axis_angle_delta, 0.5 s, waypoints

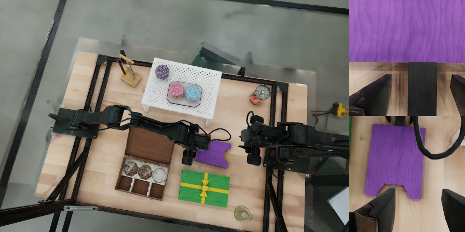R -1 -244 218, 0 46 -89, 100 0 0, 34. L -25 -70 17, -3 -30 -95, -100 7 1, 42. Camera -198 -5 1147, 27 4 -96, 16 -99 0

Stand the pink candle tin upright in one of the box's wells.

right position: 0.0 0.0 0.0; gripper: 3.4
left position: 1.8 6.9 16.6; rotation: -0.92 -0.09 -0.39 2.0; gripper: 8.0
